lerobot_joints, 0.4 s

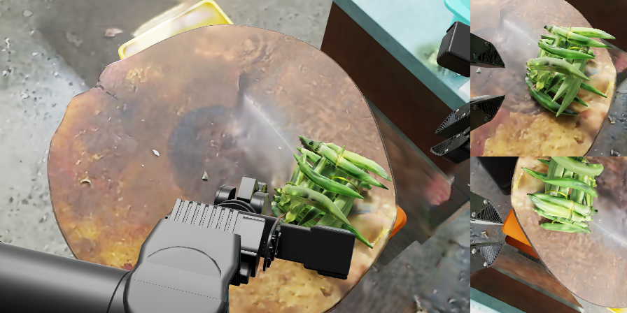R joints -96 -83 101 -121 -52 61 36, 401 -348 273, 15 22 -97, 82 -57 0, 25. L joints -73 19 -99 -134 -10 89 -49, 358 -62 260, 34 -25 -91, -83 37 -42, 38. Camera 148 11 957, 39 -9 -92, -21 -98 0
{"right_j1.pos": -95.6, "right_j2.pos": -82.9, "right_j3.pos": 100.9, "right_j4.pos": -120.9, "right_j5.pos": -51.5, "right_j6.pos": 60.9, "right_j7.pos": 35.6, "right_grip.pos": 23, "left_j1.pos": -73.3, "left_j2.pos": 19.2, "left_j3.pos": -98.6, "left_j4.pos": -134.0, "left_j5.pos": -9.8, "left_j6.pos": 89.3, "left_j7.pos": -49.4, "left_grip.pos": 35}

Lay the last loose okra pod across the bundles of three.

{"right_j1.pos": -95.6, "right_j2.pos": -82.9, "right_j3.pos": 100.9, "right_j4.pos": -120.9, "right_j5.pos": -51.5, "right_j6.pos": 60.9, "right_j7.pos": 35.6, "right_grip.pos": 24, "left_j1.pos": -67.2, "left_j2.pos": 22.5, "left_j3.pos": -97.0, "left_j4.pos": -127.1, "left_j5.pos": -48.9, "left_j6.pos": 89.3, "left_j7.pos": -90.6, "left_grip.pos": 36}
